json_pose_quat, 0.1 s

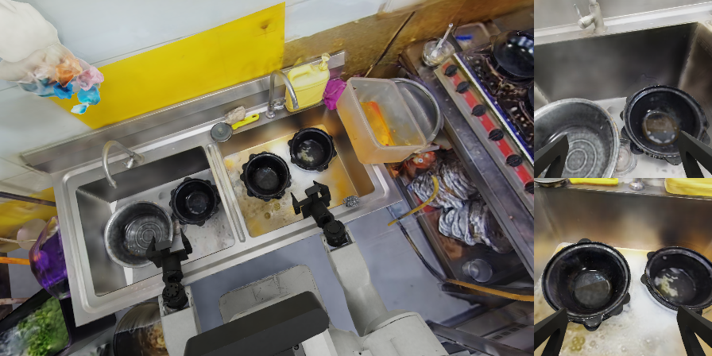R 428 -260 294, 89 7 -45, 10 -99 4, 89. L 439 237 302, 93 -2 -37, -7 -99 -12, 90. Camera 213 -40 1312, 28 -10 -95, -35 -94 0
{"right": {"position": [0.428, -0.260, 0.294], "rotation": [0.008, -0.849, -0.054, -0.526], "gripper": 0.089}, "left": {"position": [0.439, 0.237, 0.302], "rotation": [0.029, -0.824, 0.062, -0.562], "gripper": 0.090}}

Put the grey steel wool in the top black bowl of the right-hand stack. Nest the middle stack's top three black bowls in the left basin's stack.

{"right": {"position": [0.416, -0.282, 0.315], "rotation": [0.000, -0.855, -0.156, -0.494]}, "left": {"position": [0.443, 0.216, 0.305], "rotation": [0.062, -0.812, 0.178, -0.552], "gripper": 0.089}}
